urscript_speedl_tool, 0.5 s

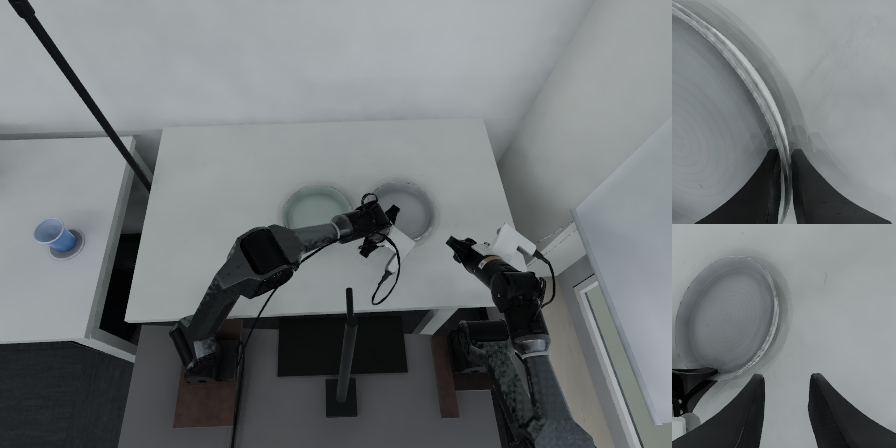R 287 799 366, -9 74 67, 82 44 -37, 23. L 128 929 463, 20 93 32, -56 37 -74, 5. Camera 952, 1 88 47, 100 -1 0

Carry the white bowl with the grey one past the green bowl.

speedl(in_tool([0.000, 0.000, 0.000, 0.00, 0.00, 0.00]), a=5) # right
rq_move(213) # right
speedl(in_tool([0.001, 0.001, 0.001, -0.01, -0.01, -0.01]), a=5) # left
rq_move(186) # left
